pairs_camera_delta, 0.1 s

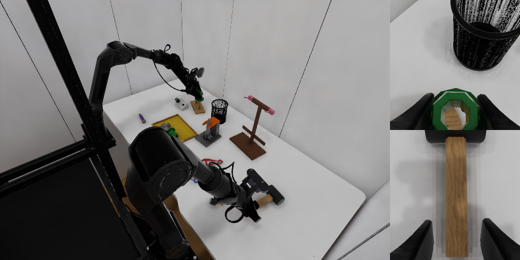R 182 242 682, 52 43 74, 47 59 -66, 36. L 26 -181 1071, 62 67 41, -21 65 -73, 30. Camera 696, 0 -75 -67

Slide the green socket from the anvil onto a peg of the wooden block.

R: position x=+0 y=+0 z=+0 rotation rx=+0.0 ry=+0.0 rz=+0.1 grip=+1 | L: position x=+0 y=-7 z=+14 rotation rx=+0.1 ry=+0.0 rz=-1.1 grip=-30
